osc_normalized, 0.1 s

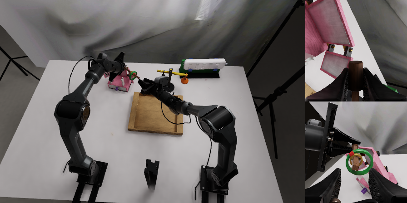R 422 69 215, 64 76 -5, 64 -57 -52, 35. L 519 187 209, 65 -26 -71, 58 -44 69, 17. Camera -119 -6 930, 51 2 -86, 5 -100 0

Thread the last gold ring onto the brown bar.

[-0.003, -0.014, -0.001, -0.008, 0.007, -0.010, 0.28, 0.000, 0.000, 0.000, 0.000, 0.000, 0.000, 1.00]
